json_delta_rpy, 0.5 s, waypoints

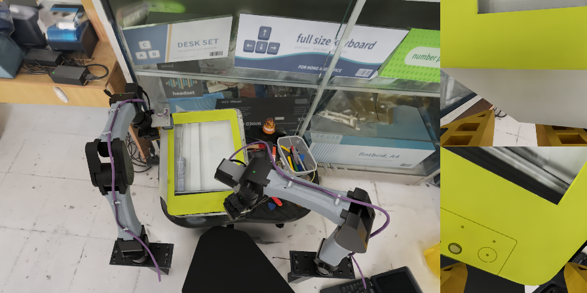R 139 -31 168, 3 4 -100, 58 -81 -2, 73. L 436 307 136, 21 -30 -93, -97 -15 -17, 28. Camera -154 29 995, 53 3 -85, 5 -100 0

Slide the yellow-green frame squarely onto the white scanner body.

{"right": {"position": {"x": 3.6, "y": -2.2, "z": 0.8}, "rotation": {"roll": -0.1, "pitch": -1.9, "yaw": -1.5}, "grip": 0.77}, "left": {"position": {"x": 2.6, "y": -12.2, "z": 2.7}, "rotation": {"roll": -1.3, "pitch": -1.6, "yaw": -0.6}, "grip": 0.28}}
